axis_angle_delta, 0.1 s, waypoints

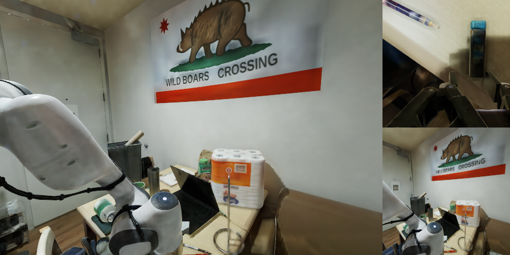R 498 -292 26, 11 11 -99, 63 -78 -2, 42. Camera 233 -629 599, 74 66 -12, 66 -75 -2

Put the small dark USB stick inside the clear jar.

position: 0.8 -0.4 -0.8; rotation: -0.18 -0.97 -0.17 1.2; gripper: 0.0
